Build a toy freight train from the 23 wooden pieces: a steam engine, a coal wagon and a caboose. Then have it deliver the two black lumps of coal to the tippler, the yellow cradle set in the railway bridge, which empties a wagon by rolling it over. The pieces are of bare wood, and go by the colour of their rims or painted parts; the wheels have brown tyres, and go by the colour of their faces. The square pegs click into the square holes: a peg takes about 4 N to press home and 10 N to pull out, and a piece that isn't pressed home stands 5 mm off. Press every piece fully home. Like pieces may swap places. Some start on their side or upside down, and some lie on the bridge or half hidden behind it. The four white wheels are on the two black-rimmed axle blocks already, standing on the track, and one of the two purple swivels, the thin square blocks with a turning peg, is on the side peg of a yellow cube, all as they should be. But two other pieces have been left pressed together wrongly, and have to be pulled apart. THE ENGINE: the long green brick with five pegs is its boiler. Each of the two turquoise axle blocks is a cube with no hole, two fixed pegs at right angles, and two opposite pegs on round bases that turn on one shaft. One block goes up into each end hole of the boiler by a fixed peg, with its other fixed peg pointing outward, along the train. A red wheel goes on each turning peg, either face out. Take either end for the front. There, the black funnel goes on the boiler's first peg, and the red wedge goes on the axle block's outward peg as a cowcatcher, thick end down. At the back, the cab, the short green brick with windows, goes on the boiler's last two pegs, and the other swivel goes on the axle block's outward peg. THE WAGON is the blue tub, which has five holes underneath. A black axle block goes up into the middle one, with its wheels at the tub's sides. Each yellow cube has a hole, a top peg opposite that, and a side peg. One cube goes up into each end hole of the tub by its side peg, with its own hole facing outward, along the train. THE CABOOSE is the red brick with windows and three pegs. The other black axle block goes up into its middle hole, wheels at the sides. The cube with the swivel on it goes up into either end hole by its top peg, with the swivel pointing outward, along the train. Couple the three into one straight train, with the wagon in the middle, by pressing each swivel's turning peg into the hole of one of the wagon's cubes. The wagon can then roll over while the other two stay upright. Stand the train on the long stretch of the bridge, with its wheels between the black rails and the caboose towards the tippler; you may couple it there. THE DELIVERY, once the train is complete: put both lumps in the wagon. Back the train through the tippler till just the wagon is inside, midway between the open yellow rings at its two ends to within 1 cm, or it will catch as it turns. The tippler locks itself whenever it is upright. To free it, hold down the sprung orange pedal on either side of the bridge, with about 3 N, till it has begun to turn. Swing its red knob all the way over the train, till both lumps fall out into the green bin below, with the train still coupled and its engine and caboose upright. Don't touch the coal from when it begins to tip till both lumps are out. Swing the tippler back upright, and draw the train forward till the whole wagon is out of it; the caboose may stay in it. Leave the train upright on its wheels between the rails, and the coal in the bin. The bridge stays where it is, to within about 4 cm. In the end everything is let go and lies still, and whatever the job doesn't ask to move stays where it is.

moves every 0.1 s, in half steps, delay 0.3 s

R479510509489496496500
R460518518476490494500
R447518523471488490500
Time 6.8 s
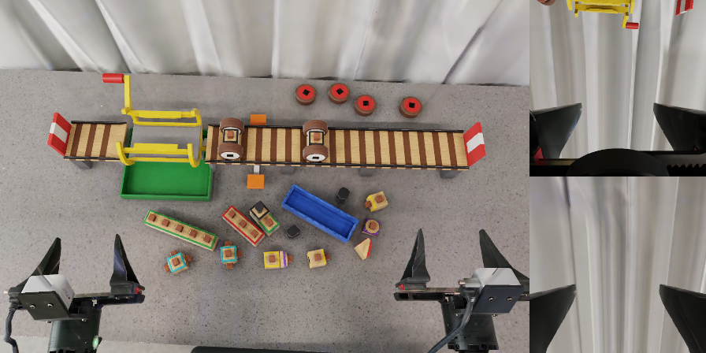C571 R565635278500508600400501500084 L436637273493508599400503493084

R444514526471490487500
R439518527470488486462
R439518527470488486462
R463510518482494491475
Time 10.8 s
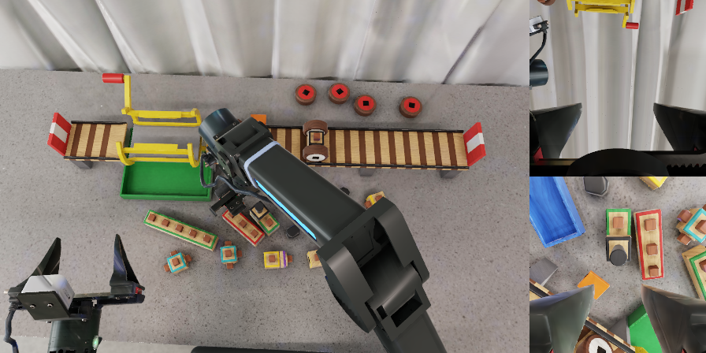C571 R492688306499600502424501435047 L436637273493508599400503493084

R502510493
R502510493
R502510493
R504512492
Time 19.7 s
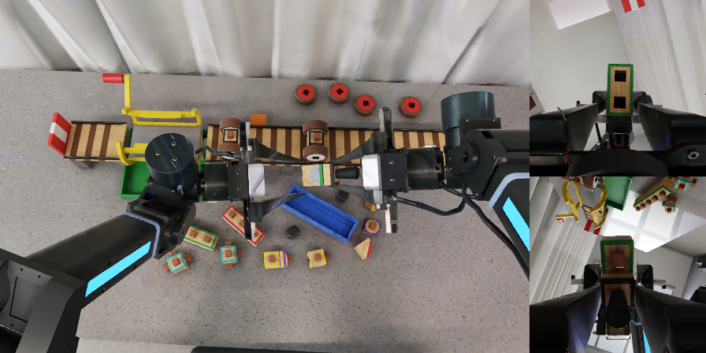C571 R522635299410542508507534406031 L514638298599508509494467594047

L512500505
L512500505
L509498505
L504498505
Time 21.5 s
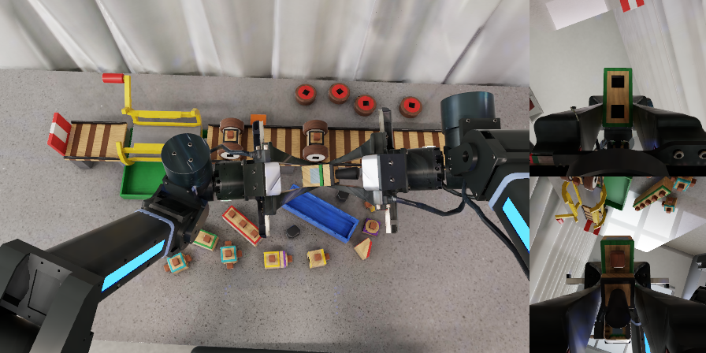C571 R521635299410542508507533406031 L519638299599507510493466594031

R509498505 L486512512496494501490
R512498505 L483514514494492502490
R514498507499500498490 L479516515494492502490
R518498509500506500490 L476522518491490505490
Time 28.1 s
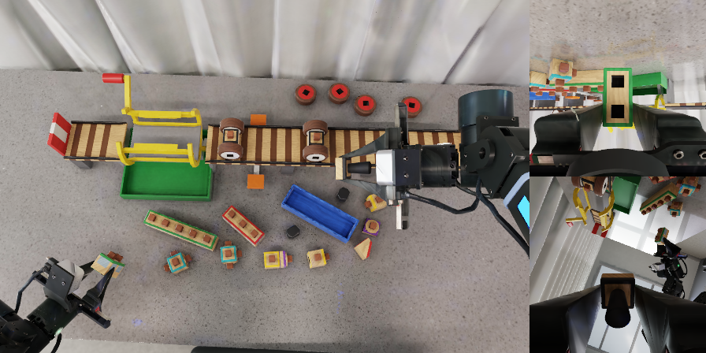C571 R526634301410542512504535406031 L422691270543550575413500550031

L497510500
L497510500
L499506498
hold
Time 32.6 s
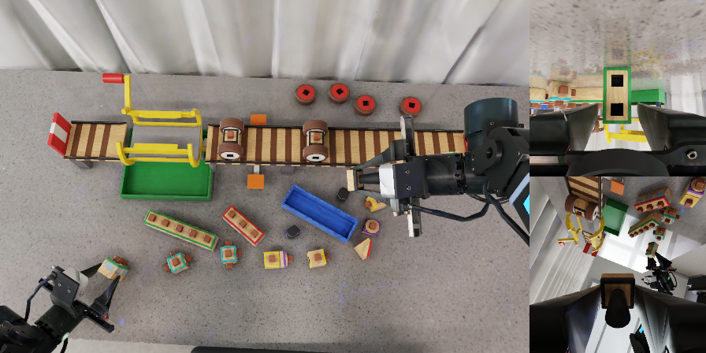C571 R532641299416553512509535407031 L421700268542549576413500549045

R545556479498494473490 L497498497
R545556479498494473490 L497498497
R546558480500492472490 L497496497
R544556481500492472490 L497496497
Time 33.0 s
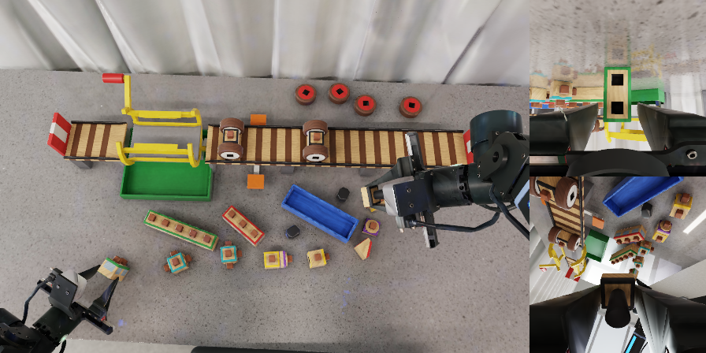C571 R541653295428569508520532407031 L420699267542549576413500549045

R546556483501492470490 L497498497
R548558483501494470490 L497498497
R546554483501494473490 L497498497
R547556482501494473490 L497498497
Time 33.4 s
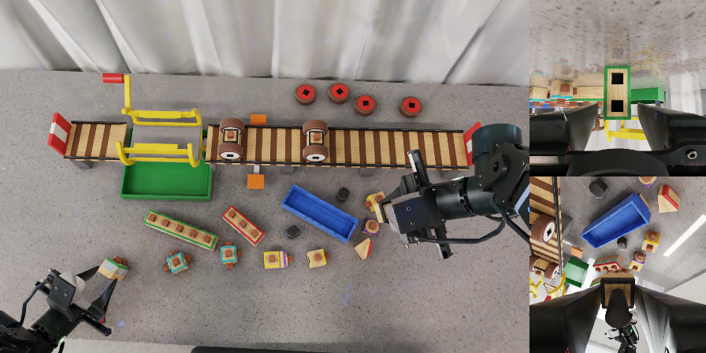C571 R549663291441580504529527408031 L420699266542549576413500549045

R550558482501492470490 L497498497
R547554484500494472490 L497496497
R547554484500494472490 L496496495
R548556483501494470490 L496496495
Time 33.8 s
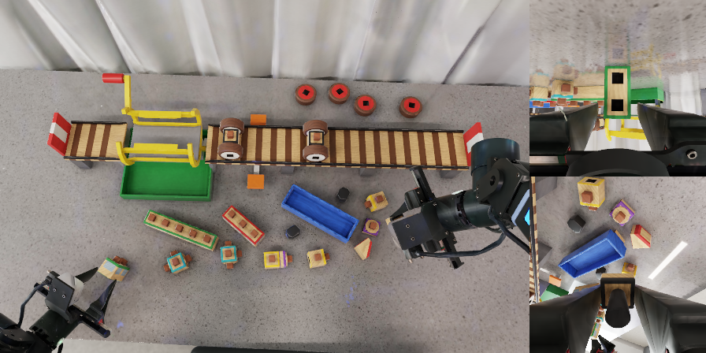C571 R557672288453588503536522409031 L419698266543549576413500549045

R546552483501494473490 L497498497
R547552484501492473490 L499498496
R551556483501492470490 L498498494
R544550484501494473490 L496498495
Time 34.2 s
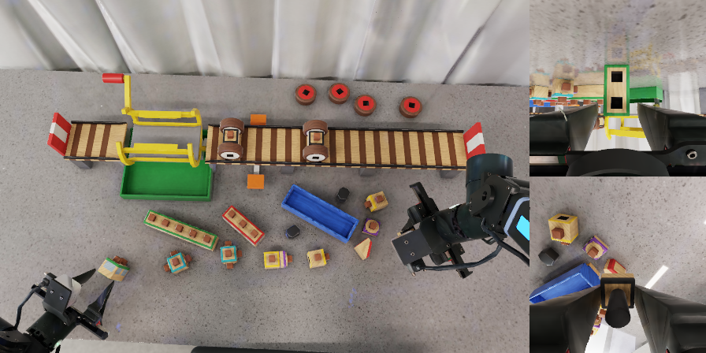C571 R566684284472596501544514411031 L419698265542549576413500549045

R538544489502496477490 L495496494
R530540493500496482490 L496496493
R526536491500496484490 L496496493
R519526492500496487490 L499498496
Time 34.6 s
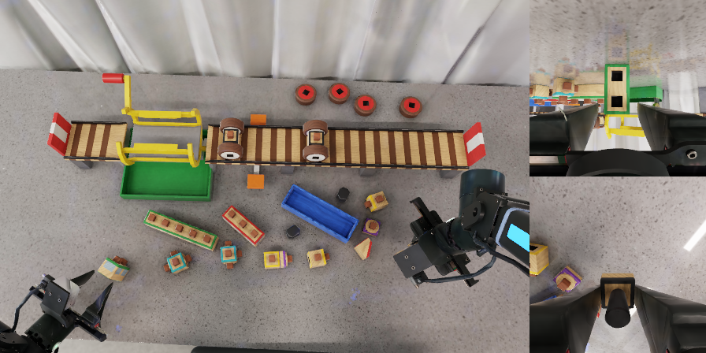C571 R574694281488599500549506413031 L418697264542549576413500549045

R513522494501498492490 L498498494
R509522495 L496498493
R506520495 L496498493
R505518496499498496490 L499498493
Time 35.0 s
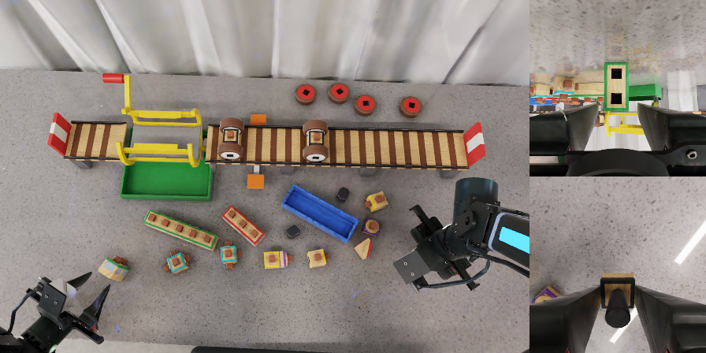C571 R579700280497600500551502414031 L418696263543549576413499549045

R503516495 L499500493
R503516495 L496500493
R503516495 L496500493
R502510496 L501502494
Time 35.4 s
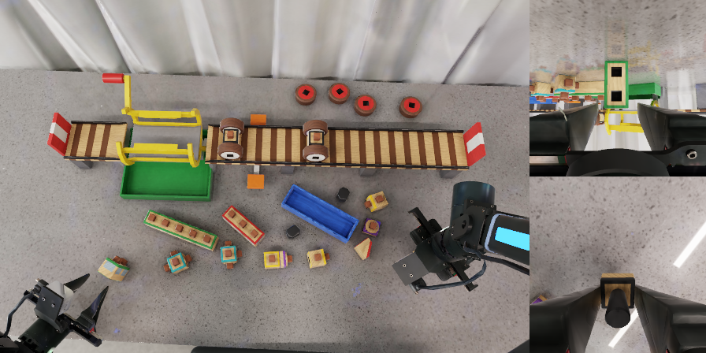C571 R580703279499600501551501414031 L417695262542548577413499549045

R501504494 L502504496
R501502494 L500504497
R501502494 L500504497
R501500494 L500504497
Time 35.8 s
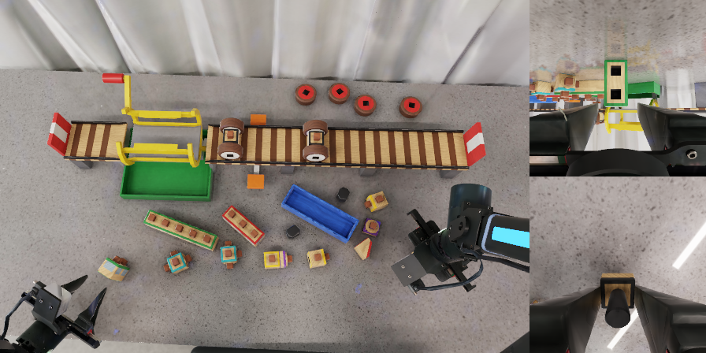C571 R580705279500600501552501414031 L417695262542548577413499549045

R501502494 L500504497
hold
hold
hold
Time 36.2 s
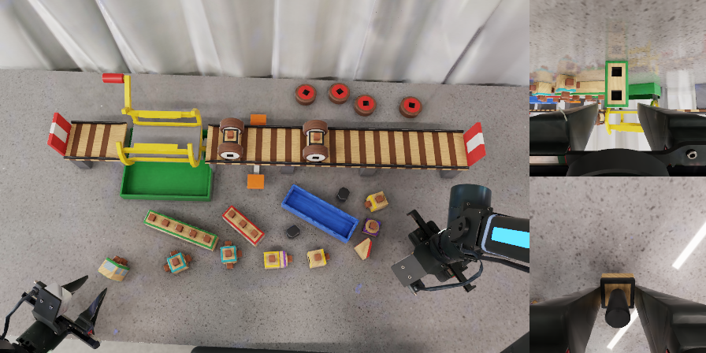C571 R580706279500600501552501414031 L417695261543549576413500549045

R500508500
R502516499
R502518499500500497490
R500514500
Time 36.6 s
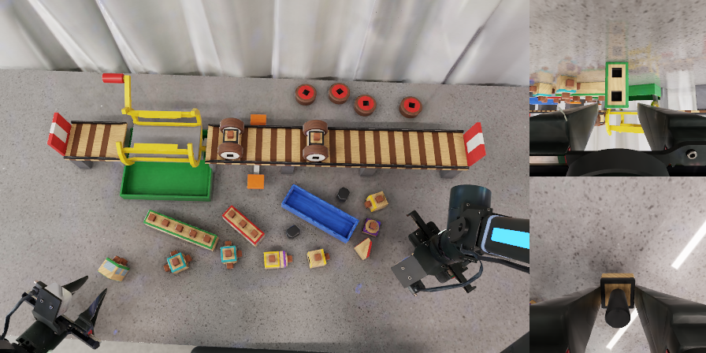C571 R580706279500600500552500414031 L417695261543549576413500549045

R498514501
R498514501
R500512500
R498508501
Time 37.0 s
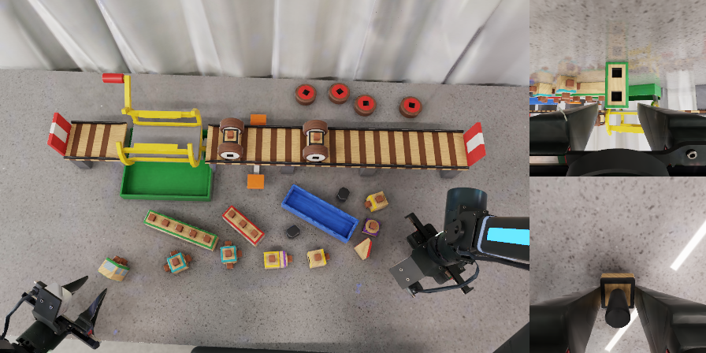C571 R580709278501600500552500415031 L417695261543549576413500549045

R498508501
R498506501
R499506498
R499506498
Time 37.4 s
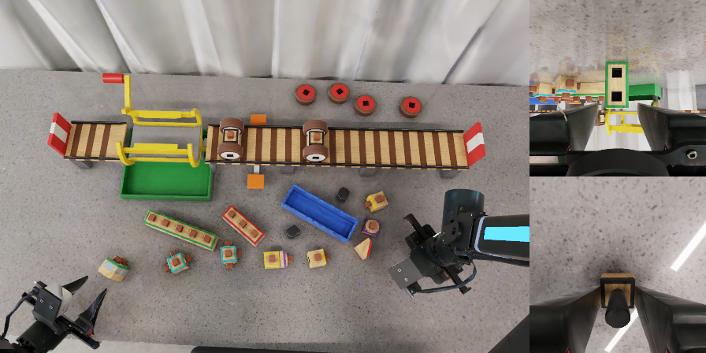C571 R580710278501600500552500415031 L417695261543549576413500549045

R499506498
R499506498
R499504498
R499506498
R499506498
R499506498500500500516
R499506498500500500516
R499504498498500501514
R500502497
R501496494 L507486502493508504500
R502490496 L514472507486518509500
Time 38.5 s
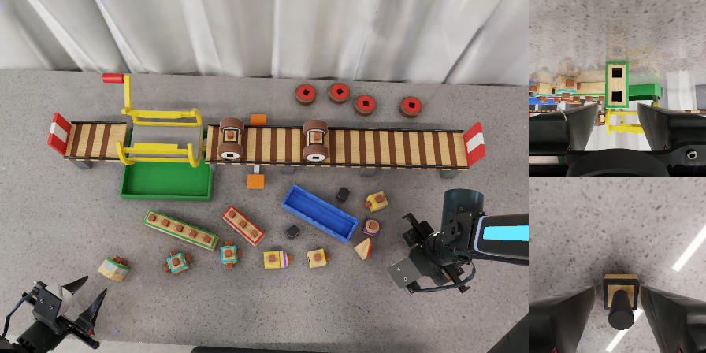C571 R580711279500600501552501415044 L417695261543549576413500549045

R502488496 L520462509482526510500
R498486501 L524462506479530509500
R497488505 L525460505476532512500
R498488504 L528460505476532515500
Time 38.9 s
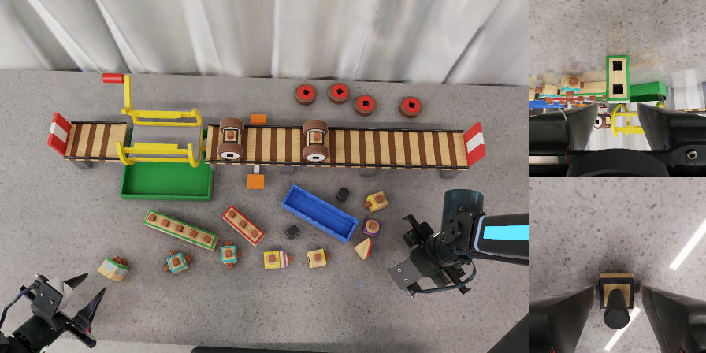C571 R580711278501600499552499415045 L418692262546555570417498556045

R498490504 L528468508478530518500
R498490507 L523476509481530521500
R497490505 L520484512484530524500
R498488504 L518488516486528527500
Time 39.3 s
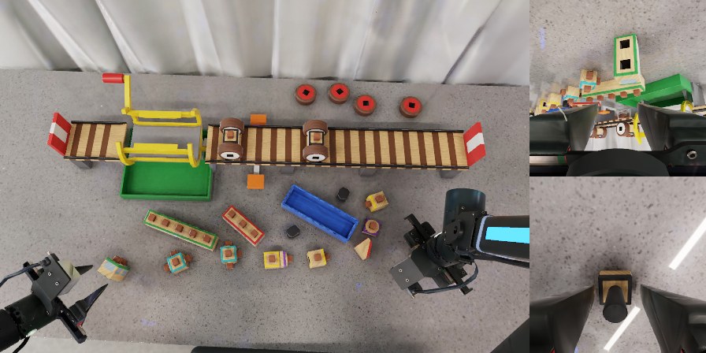C571 R580709278501600499552499415045 L422684264553568551431499572045

R498490504 L517492517487528529500
R498490504 L515492518489528530500
R497490505 L514492520492528530500
R498490507 L514492520492528530500
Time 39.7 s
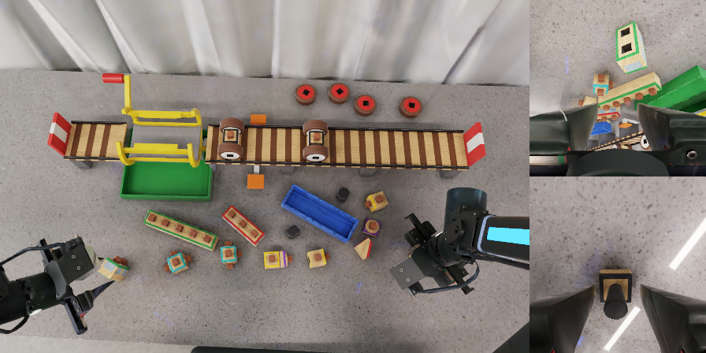C571 R580708278501600499552499415045 L427681267550580533448497585045

R498490507 L514492523492528530500
R498490507 L514490523492528530500
R498490504 L514490523492528530500
R498490504 L514490523492528530500
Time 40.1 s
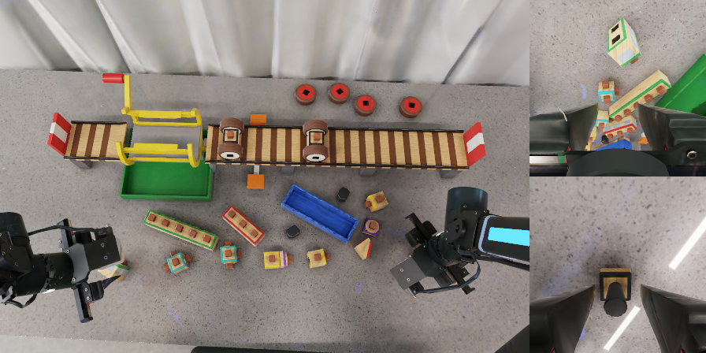C571 R580708278501600499552499415046 L430680269540589520465494593045

R498490504 L515490521492528530500
R498490504 L515490521490528532500
R498488504 L516492523492528530500
R497488505 L516496523494528531500
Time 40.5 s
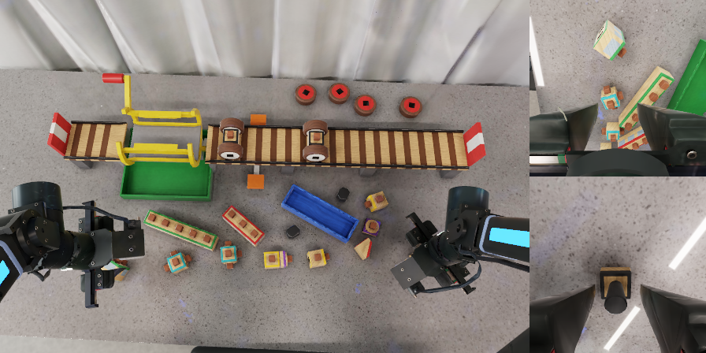C571 R580707278501600499552499415046 L433679273525597508485495599045

R498488507 L520504525499528530500
R499488506 L524512529503526532500
R499488506 L528520534507526530500
R498488504 L529522535512524527500
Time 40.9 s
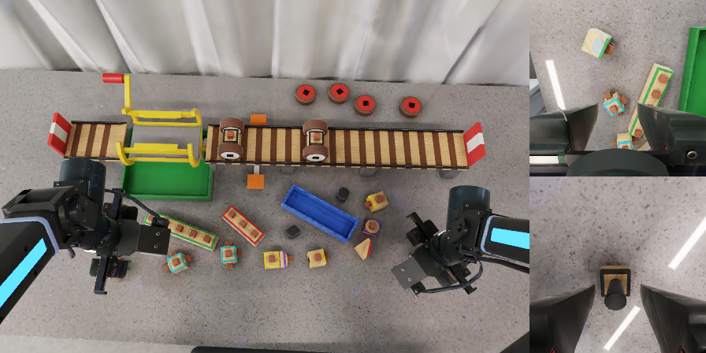C571 R580706278501600499552499415046 L437678276506600499506501600045

R497490505 L519514529511514517500
R497490505 L515514524512510514500
R498488504 L514516520509510514500
R497488505 L517516520507510512500
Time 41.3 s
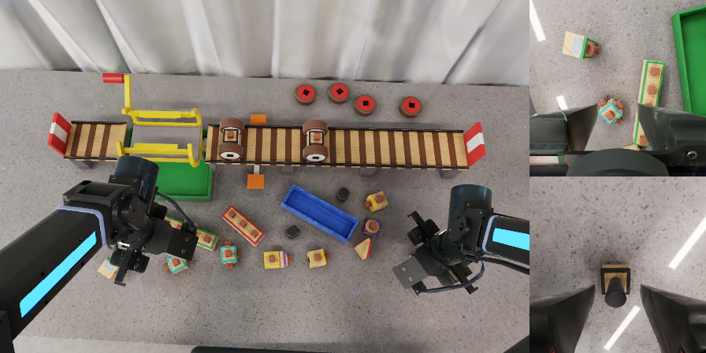C571 R581705278501600499552499415046 L443682281486599501525503597045

R497490505 L508508516508506506500
R498490504 L504508515505502503500
R497488505 L505512512505502503500
R498486507 L505514512505504503500
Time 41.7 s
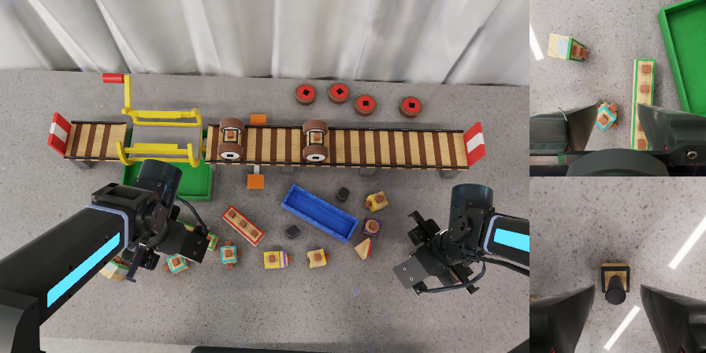C571 R580704278501600499552499415046 L445685283479598505532502595045

R498486507 L506514513505504503500
R498486504 L505514512
R498488504 L503510510
R498492504 L502504509
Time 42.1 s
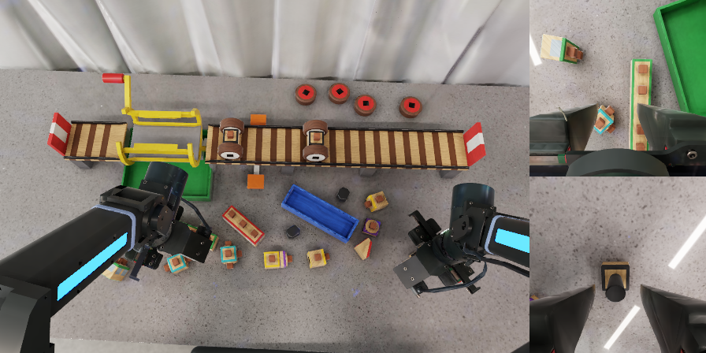C571 R580702278501600499552499415046 L445687284476597507533501594045

R498494504 L502502506
R498494504 L502500506
R498494504 L502500506
R498494507 L502500506
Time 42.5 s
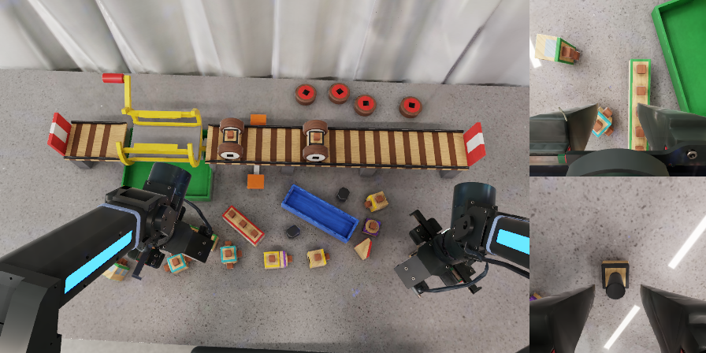C571 R580702278501600499552498415046 L446689285476597508534501594045

R498496504 L502500506
R497498503
hold
hold
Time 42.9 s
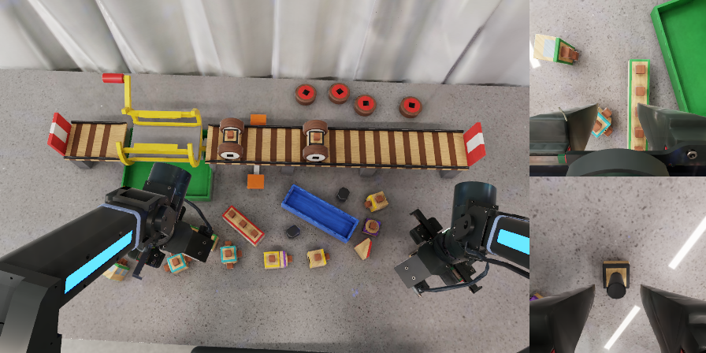C571 R581701278501600499552499415046 L446689285476597508534500594045

hold
hold
hold
hold
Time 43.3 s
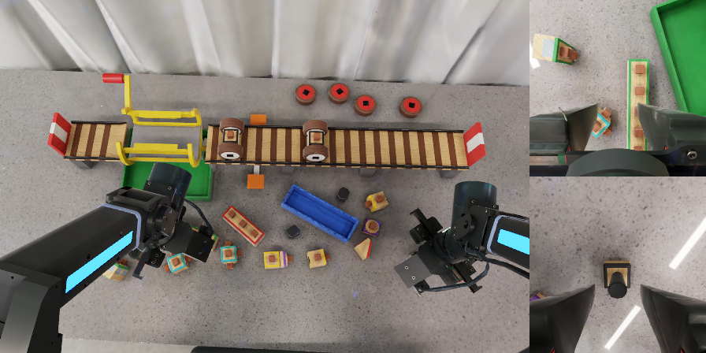C571 R580701278501600499552499415046 L446689285476597509534500594045

L527512501
L555524504
L564526502
L562526503
L562526503
L552524501
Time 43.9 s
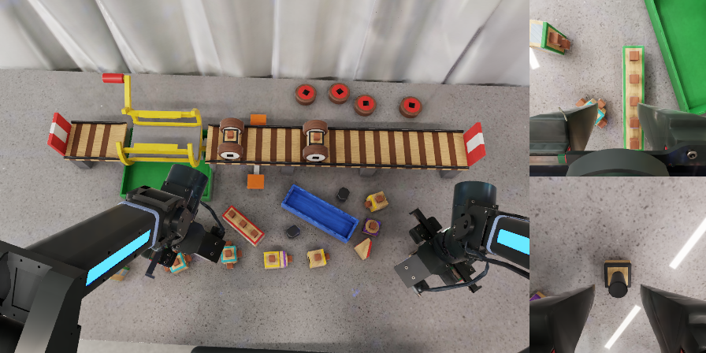C571 R580701278501600500552499415046 L452692286475597509536501593045

L531530500
L515536503
L510536502
L508526504
